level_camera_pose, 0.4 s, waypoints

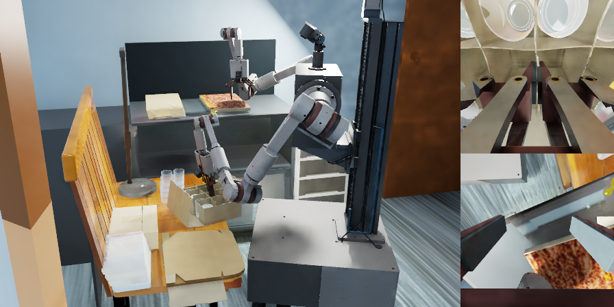R 51 514 2186, 5 100 -2, -98 5 17, 78. L -80 812 1744, 16 98 8, -49 1 87, 1. Camera 897, 0 34 94, 100 0 0
R513628797505600498402505517078 L480703686516598508451501587001

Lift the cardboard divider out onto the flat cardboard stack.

L480667686516598508451500587000
